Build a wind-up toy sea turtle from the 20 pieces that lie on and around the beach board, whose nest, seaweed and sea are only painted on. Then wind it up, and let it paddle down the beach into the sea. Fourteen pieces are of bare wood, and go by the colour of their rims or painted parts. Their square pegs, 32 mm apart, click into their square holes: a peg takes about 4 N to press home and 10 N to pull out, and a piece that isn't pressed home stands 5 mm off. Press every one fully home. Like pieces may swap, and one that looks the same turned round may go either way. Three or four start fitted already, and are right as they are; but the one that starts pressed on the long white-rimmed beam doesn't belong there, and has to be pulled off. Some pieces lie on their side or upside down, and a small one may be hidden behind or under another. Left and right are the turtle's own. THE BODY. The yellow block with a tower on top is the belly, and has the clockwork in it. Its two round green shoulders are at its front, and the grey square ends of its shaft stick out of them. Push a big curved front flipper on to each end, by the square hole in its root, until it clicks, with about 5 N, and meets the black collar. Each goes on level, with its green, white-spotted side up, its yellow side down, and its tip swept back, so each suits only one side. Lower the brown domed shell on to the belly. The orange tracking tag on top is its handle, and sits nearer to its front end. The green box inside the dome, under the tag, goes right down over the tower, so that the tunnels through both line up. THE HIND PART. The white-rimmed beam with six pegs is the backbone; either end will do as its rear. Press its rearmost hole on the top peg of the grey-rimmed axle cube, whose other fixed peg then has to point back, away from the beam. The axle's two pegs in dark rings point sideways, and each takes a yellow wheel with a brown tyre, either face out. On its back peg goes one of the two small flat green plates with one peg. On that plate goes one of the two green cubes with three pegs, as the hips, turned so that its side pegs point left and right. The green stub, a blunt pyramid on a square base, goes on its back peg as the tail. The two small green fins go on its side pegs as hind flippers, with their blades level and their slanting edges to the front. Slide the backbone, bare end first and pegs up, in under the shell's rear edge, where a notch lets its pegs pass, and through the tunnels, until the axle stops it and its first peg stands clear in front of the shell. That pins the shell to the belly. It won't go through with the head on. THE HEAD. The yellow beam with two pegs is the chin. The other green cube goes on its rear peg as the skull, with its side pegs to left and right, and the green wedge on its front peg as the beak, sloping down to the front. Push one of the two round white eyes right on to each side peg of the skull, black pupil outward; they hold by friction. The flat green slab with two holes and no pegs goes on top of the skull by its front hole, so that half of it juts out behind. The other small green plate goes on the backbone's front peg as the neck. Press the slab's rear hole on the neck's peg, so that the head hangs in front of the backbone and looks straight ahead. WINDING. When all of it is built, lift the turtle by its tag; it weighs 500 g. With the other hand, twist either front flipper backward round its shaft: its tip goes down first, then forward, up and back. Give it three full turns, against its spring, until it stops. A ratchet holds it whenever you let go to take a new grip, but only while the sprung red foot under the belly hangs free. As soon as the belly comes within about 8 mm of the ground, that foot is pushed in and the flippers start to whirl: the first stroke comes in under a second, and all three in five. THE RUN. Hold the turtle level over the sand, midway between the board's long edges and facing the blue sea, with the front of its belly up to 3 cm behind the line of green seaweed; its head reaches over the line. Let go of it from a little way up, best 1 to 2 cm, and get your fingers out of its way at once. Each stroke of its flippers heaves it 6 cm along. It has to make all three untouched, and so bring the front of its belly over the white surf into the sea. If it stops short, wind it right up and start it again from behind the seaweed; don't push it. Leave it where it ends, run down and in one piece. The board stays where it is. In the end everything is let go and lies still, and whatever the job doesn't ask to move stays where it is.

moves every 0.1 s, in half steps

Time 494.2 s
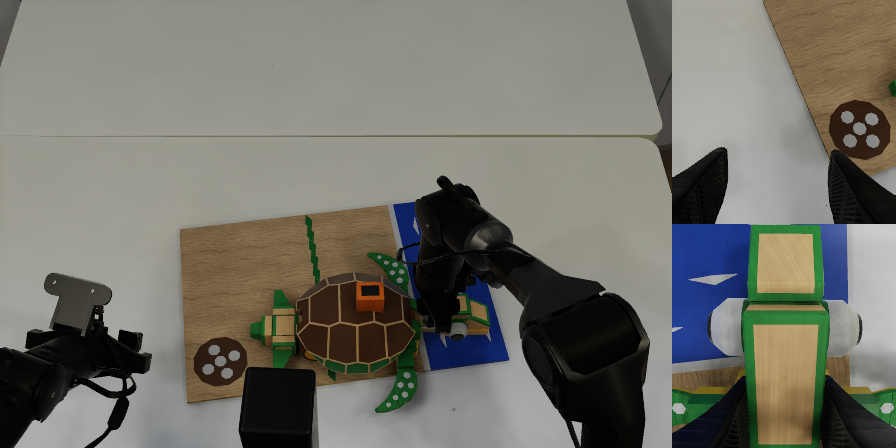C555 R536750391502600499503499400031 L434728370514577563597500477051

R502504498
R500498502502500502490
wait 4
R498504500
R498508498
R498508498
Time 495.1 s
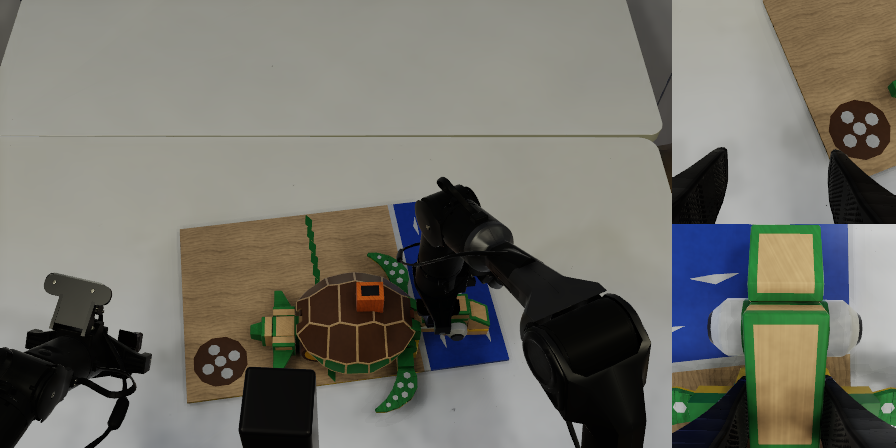C555 R536750391501600499503499400031 L434728370514577563597500477051

R498508498
R498508498
R498508498
R500508500
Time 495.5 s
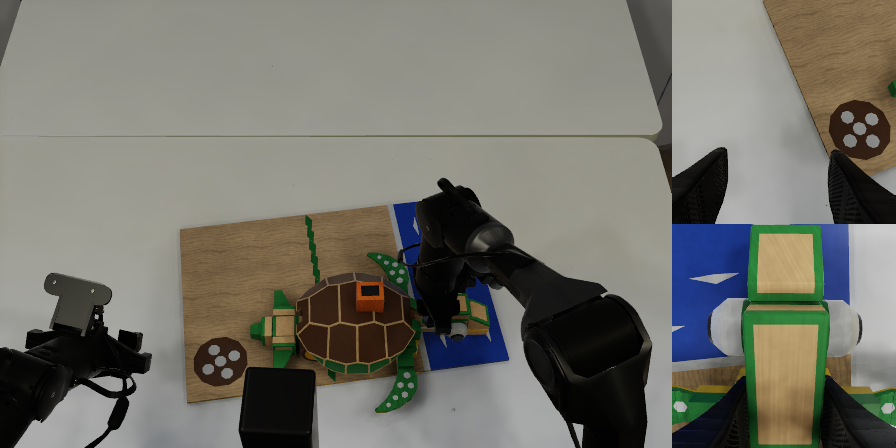C555 R536750391501600500503500400031 L434728370514577563597500477051

R500506500
R500506500
R498506500
R498506500
R500506500
R500506500
R498506500
R498506498
R502520494494500498490
R506534492492500496490
R505542488490500497490
R507548486488500495490
R507542486487500487490
R509536487489500481490
R505536488490500499490
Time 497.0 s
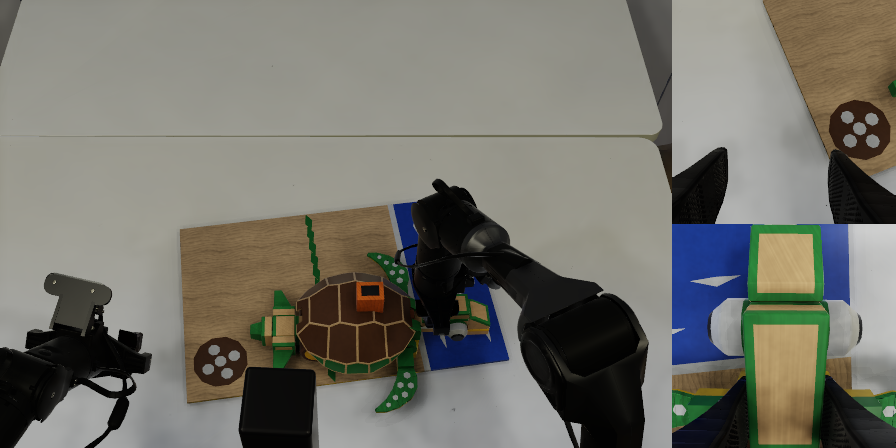C555 R536751391504600500503500400031 L434728370514577563597500477051

R501534488491500519490
R503534490499500510490
R504530496508500496490
R501532490489500491490
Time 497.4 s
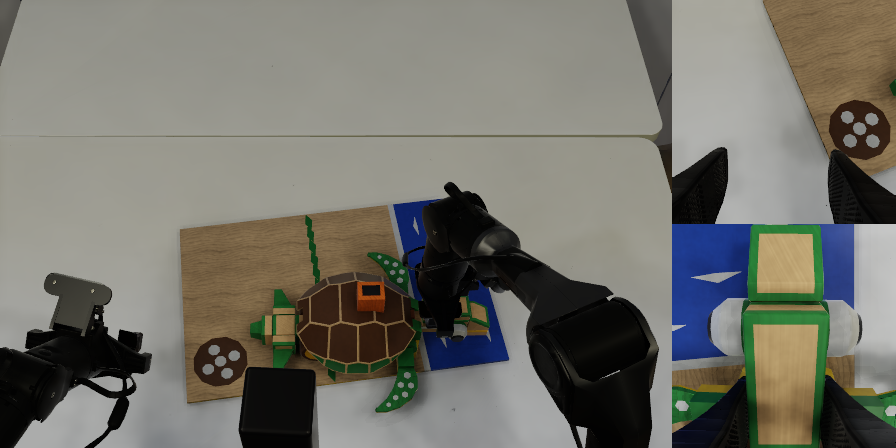C555 R536751391499600503503503400031 L434728370514577563597500477051

R503534484467500492490
R505534486476500493490
R507532488494500494490
R506518492
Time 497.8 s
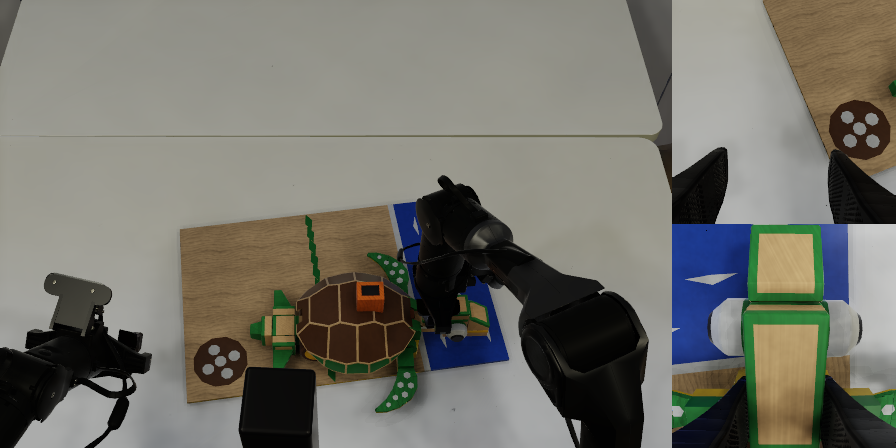C555 R536751391501600498503498400031 L434728370514577563597500477051

R502504500502500498490
R502498500500500498490
R502490502502500498490
R502490502
R502492502
R502492502
R502492502
R502496500
R502500500498500500490
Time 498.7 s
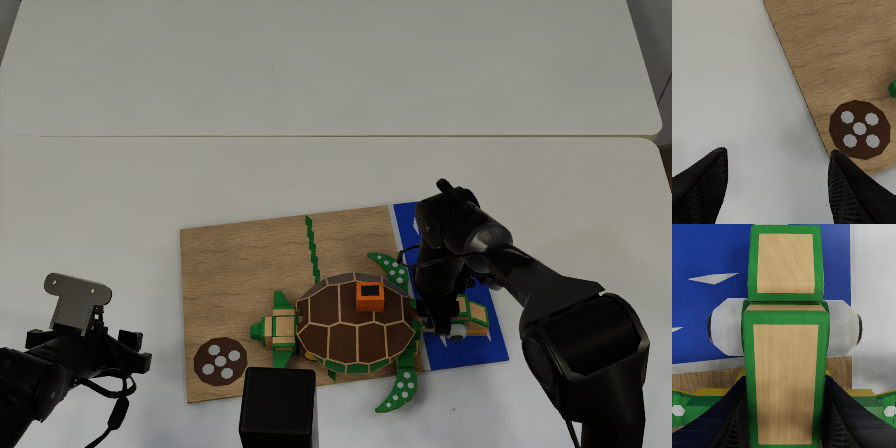C555 R536751391501600499503499400031 L434728370514577563597500477051

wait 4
R498500500500500500525
R498500500500500500525
R498500500500500502520
hold
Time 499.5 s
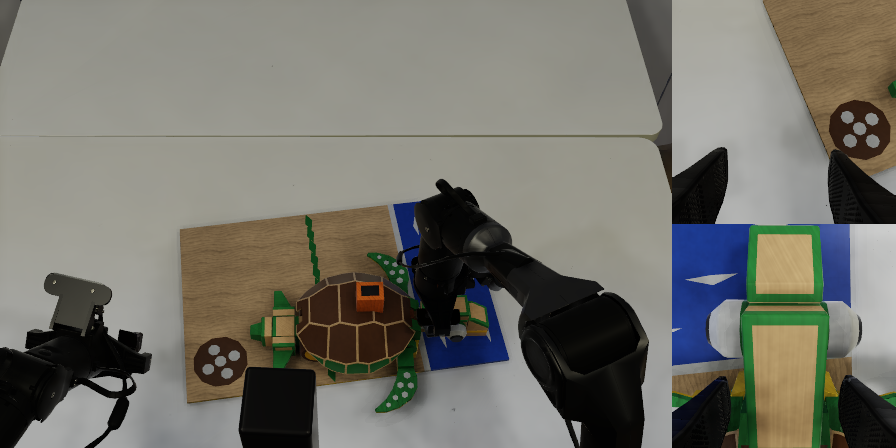C555 R536752391502600499503499400054 L434728370514577563597500477051

hold
hold
hold
R500486500 L516496505496510500500
R500472500 L531494508492520502500
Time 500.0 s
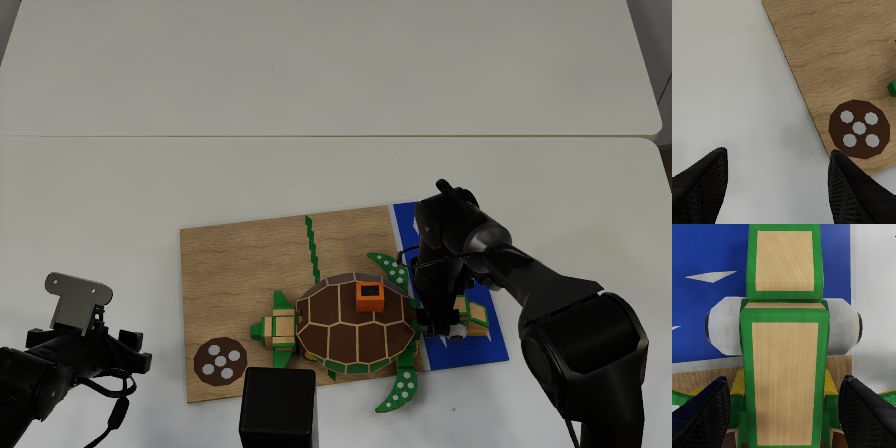C555 R535751391501600499503499400054 L435728370515577562597501475051

R510454499502502500500 L551490517488532503500
R518436495502504500500 L565488524488540503500
R539434482506510502500 L570488526488540503500
R556438471508514504500 L567488522490540503500
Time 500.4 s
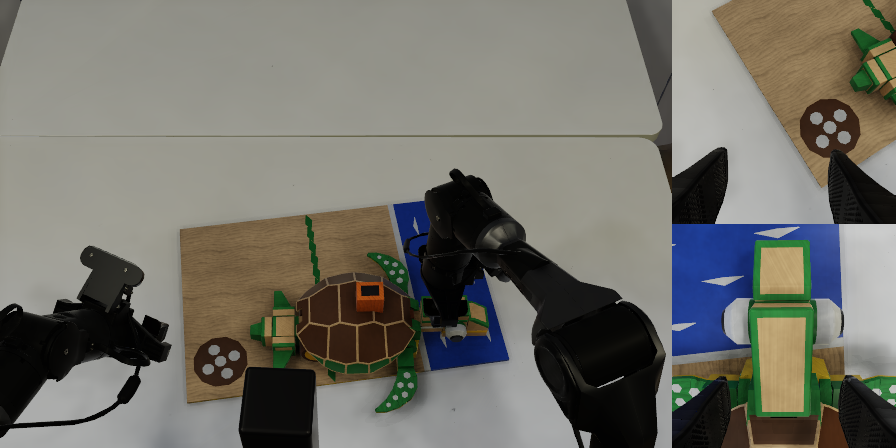C555 R538743390500600502500502400054 L444726374525581553590501456051

R560450467506514502500 L557492519492534500500
R562458462508514502500 L555494515494532500500
R564460456510516503500 L557494515494532498500
R570460454512518503500 L559494517494532498500
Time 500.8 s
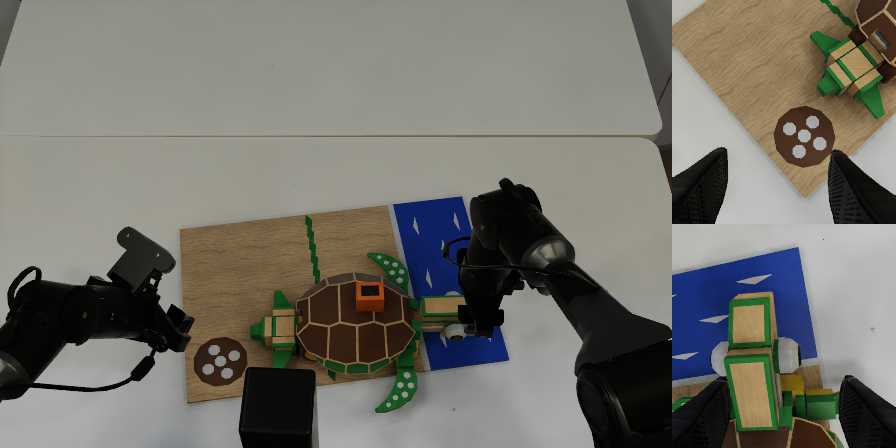C555 R549735383498600506492506401054 L452726377532584544581500441051

R548472471510512503500 L545494512496524498500
R544476467510512503500 L545496510496524498500
R550478457512514503500 L549496509496526498500
R559474447512518503500 L557496513496530496500
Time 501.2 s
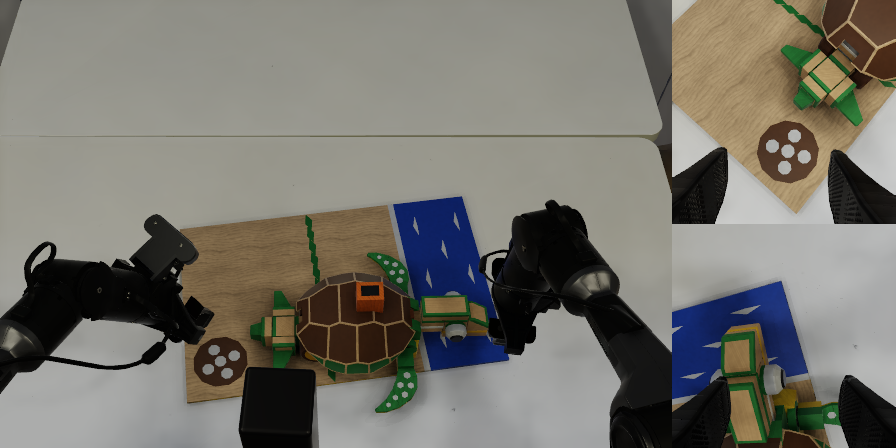C555 R557731376497599513484512402054 L459726380538584538572499431051

R542480462510514501500 L545496510498522496500
R540486458510514501500 L549496509498524496500
R545490447512516501500 L557496511498528494500
R551490439514518501500 L561496513498532494500
